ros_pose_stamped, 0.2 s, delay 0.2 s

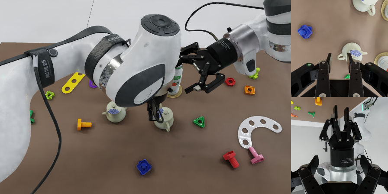R 478 -78 336, -41 85 -33, -90 -43 2, 88. L 438 -12 207, 0 1 -100, 100 7 0, 34. Camera 167 0 762, 51 2 -86, 4 -100 0
right_pose: {position: {x: 0.4776, y: -0.0778, z: 0.3363}, orientation: {x: -0.687, y: 0.442, z: 0.492, w: 0.301}}
right_gripper: {position: 0.0876}
left_pose: {position: {x: 0.4382, y: -0.0123, z: 0.2074}, orientation: {x: -0.684, y: -0.730, z: -0.004, w: 0.005}}
left_gripper: {position: 0.0337}

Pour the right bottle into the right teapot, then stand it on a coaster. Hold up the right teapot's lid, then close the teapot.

right_pose: {position: {x: 0.4836, y: -0.0732, z: 0.3408}, orientation: {x: -0.678, y: 0.444, z: 0.490, w: 0.322}}
right_gripper: {position: 0.0871}
left_pose: {position: {x: 0.4391, y: -0.0156, z: 0.2065}, orientation: {x: -0.684, y: -0.729, z: 0.000, w: 0.004}}
left_gripper: {position: 0.0344}
